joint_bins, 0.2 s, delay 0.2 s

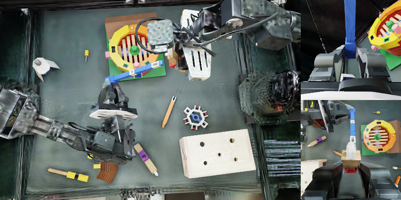R joints -8 -11 -6 3 86 -8, 31 -106 339, -1 34 -94, 100 2 0, 22. L joints -23 31 -3 63 116 106, 27 77 214, 97 21 -16, 1 -62 -78, 17. Camera -191 -26 901, 23 -2 -97, -5 -100 0

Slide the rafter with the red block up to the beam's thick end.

128 129 127 128 129 127 0 128 128 128 128 128 128 0
